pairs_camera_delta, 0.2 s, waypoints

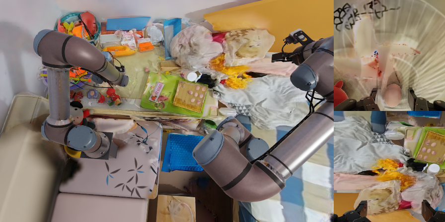R 513 -226 828, -2 -13 99, -100 -5 -2, 88. L -389 -231 1434, -1 34 94, 39 -86 31, 52. Camera 1295, 1 -34 -94

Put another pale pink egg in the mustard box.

L: position x=+1 y=+1 z=+3 rotation rx=-0.1 ry=+0.0 rz=-0.1 grip=+1
